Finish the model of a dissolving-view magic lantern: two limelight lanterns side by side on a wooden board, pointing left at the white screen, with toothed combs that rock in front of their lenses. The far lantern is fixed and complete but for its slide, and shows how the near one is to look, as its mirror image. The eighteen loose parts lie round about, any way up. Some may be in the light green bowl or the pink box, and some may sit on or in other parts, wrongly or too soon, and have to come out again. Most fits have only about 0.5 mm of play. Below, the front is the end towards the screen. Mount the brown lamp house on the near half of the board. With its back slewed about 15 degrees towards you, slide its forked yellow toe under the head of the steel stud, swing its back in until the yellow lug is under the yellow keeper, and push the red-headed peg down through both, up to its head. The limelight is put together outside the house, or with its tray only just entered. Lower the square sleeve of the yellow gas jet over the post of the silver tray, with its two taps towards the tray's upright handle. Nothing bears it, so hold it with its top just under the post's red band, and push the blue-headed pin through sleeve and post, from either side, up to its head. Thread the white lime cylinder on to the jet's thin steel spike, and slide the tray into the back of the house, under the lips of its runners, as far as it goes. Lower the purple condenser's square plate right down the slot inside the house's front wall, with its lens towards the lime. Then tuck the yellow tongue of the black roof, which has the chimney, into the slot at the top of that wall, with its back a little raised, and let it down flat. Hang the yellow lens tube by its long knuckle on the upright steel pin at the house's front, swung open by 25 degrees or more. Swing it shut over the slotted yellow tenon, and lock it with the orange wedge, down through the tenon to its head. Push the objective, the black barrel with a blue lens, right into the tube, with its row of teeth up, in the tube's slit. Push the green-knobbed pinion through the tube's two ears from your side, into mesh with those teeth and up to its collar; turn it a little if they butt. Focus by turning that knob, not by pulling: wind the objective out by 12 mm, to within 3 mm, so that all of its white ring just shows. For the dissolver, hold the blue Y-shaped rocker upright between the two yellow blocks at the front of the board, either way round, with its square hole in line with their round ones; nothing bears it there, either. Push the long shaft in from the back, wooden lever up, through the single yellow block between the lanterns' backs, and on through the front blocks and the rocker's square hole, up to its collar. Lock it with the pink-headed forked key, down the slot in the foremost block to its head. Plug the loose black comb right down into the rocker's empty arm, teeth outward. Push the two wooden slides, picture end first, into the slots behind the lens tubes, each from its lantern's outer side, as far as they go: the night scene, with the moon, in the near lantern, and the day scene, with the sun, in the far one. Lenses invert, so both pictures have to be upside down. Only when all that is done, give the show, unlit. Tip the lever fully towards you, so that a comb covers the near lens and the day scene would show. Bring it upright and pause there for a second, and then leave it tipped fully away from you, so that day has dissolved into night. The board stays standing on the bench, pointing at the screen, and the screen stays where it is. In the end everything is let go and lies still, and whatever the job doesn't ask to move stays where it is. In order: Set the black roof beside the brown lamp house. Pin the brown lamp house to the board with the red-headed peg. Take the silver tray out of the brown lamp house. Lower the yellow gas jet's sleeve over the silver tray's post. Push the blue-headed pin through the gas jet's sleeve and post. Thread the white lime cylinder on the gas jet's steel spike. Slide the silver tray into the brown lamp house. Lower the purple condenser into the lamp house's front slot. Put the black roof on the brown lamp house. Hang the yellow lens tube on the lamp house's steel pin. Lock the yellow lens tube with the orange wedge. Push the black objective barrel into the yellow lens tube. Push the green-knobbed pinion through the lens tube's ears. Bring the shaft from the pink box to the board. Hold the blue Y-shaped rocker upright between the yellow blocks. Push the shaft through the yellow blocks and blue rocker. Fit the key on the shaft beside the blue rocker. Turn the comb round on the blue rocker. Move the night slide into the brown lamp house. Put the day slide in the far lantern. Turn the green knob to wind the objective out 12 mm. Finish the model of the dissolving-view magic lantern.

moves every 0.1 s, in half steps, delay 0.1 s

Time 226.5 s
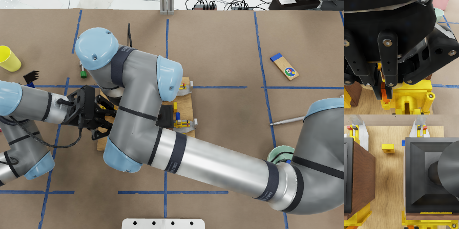C570 R468665313504600500505500400010 L462670304571570504506499400032

R500508500
R500506500
hold
hold
